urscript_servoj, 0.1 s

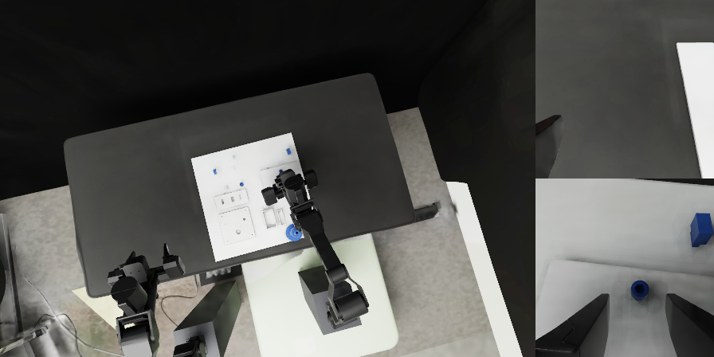R joints 8 108 67 -4 -1 0, 491 -180 70, 70 11 -71, 15 -99 -1, 30. L joints 0 70 73 -44 1 0, 351 248 268, 76 -1 -65, 0 -100 1, 86. Camera 340 -87 1203, 14 -3 -99, -24 -97 0
servoj([0.1355, 1.8873, 1.1753, -0.0751, -0.0100, -0.0006]) # right
rq_move(168) # right
servoj([-0.0013, 1.2163, 1.2799, -0.7748, 0.0116, -0.0050]) # left
rq_move(0) # left

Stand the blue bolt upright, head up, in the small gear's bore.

servoj([0.1222, 1.9752, 1.2153, 0.0091, -0.0029, 0.0001]) # right
rq_move(162) # right
